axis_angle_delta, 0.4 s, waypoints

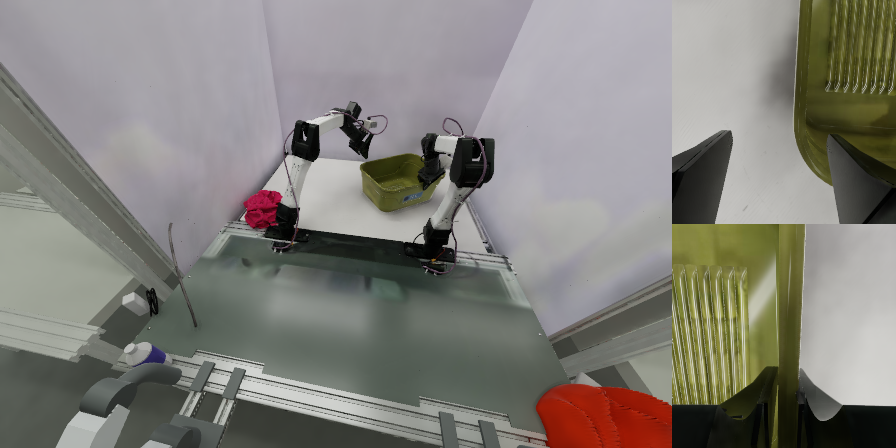R 314 -295 124, 35 -31 -88, -81 -57 -12, 8. L 458 22 199, 38 -60 -70, -80 -60 9, 66. Camera -606 -9 687, 72 11 -69, 16 -99 1

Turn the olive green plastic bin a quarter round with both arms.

right position: -1.0 0.4 0.9; rotation: -0.31 -0.64 -0.70 3.2; gripper: 0.0
left position: -1.4 -1.9 -0.8; rotation: -0.22 0.74 -0.63 6.4; gripper: 6.6
